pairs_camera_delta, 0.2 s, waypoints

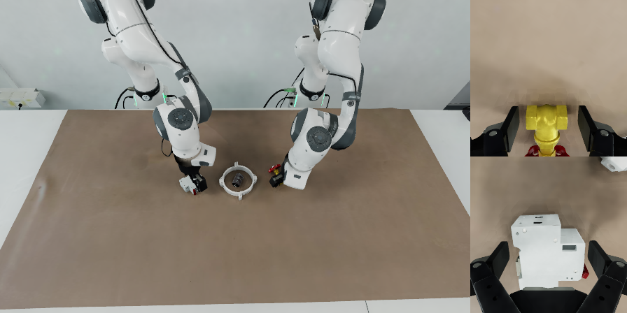R -154 97 992, -2 58 82, 62 65 -45, 88. L 177 92 1009, -13 42 90, -86 40 -31, 63. Camera 885, 2 -58 -82

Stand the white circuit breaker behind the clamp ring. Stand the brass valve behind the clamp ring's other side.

R: position x=+0 y=-3 z=-4 rotation rx=+0.1 ry=-0.1 rz=+0.0 grip=+1 | L: position x=+1 y=-4 z=-3 rotation rx=+0.0 ry=+0.1 rz=+0.1 grip=+1
